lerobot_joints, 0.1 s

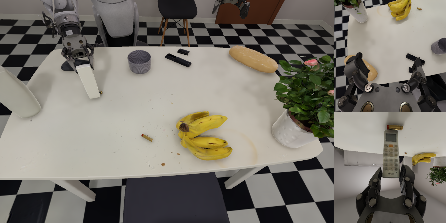R joints 11 -55 -50 -114 -129 -46 39, 447 -140 125, 75 12 -65, -17 99 -1, 50. L joints 102 -68 -136 -112 34 -48 -65, 355 452 230, 75 -30 -59, -37 -93 1, 121. Camera 990 -12 541, -56 21 -80, 27 96 6
{"right_j1.pos": 11.1, "right_j2.pos": -54.8, "right_j3.pos": -50.0, "right_j4.pos": -114.3, "right_j5.pos": -128.8, "right_j6.pos": -46.2, "right_j7.pos": 38.9, "right_grip.pos": 41, "left_j1.pos": 101.9, "left_j2.pos": -68.2, "left_j3.pos": -135.8, "left_j4.pos": -111.8, "left_j5.pos": 33.6, "left_j6.pos": -48.3, "left_j7.pos": -65.4, "left_grip.pos": 100}

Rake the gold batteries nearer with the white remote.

{"right_j1.pos": 15.6, "right_j2.pos": -56.2, "right_j3.pos": -54.6, "right_j4.pos": -116.3, "right_j5.pos": -127.5, "right_j6.pos": -43.3, "right_j7.pos": 40.5, "right_grip.pos": 7, "left_j1.pos": 101.9, "left_j2.pos": -68.2, "left_j3.pos": -135.8, "left_j4.pos": -111.8, "left_j5.pos": 33.6, "left_j6.pos": -48.3, "left_j7.pos": -65.4, "left_grip.pos": 100}
